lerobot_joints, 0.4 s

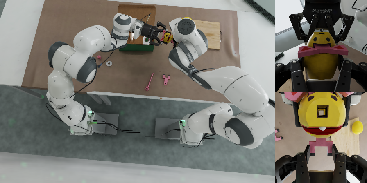R joints 29 -26 1 -137 -19 125 -32, 439 -213 254, 35 -10 -93, 89 -28 36, 49. L joints -49 21 16 -106 -101 96 146, 450 -150 277, -31 -95 0, -89 29 -34, 59. Camera -141 -8 1182, 26 1 -97, 8 -100 1
{"right_j1.pos": 28.7, "right_j2.pos": -26.4, "right_j3.pos": 1.1, "right_j4.pos": -137.2, "right_j5.pos": -19.0, "right_j6.pos": 125.2, "right_j7.pos": -32.4, "right_grip.pos": 56, "left_j1.pos": -48.8, "left_j2.pos": 20.6, "left_j3.pos": 15.9, "left_j4.pos": -106.2, "left_j5.pos": -101.4, "left_j6.pos": 96.2, "left_j7.pos": 146.0, "left_grip.pos": 67}

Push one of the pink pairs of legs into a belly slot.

{"right_j1.pos": 29.0, "right_j2.pos": -22.9, "right_j3.pos": 2.1, "right_j4.pos": -134.0, "right_j5.pos": -18.3, "right_j6.pos": 125.2, "right_j7.pos": -31.4, "right_grip.pos": 10, "left_j1.pos": -48.8, "left_j2.pos": 20.6, "left_j3.pos": 15.9, "left_j4.pos": -106.2, "left_j5.pos": -101.4, "left_j6.pos": 96.2, "left_j7.pos": 146.0, "left_grip.pos": 22}
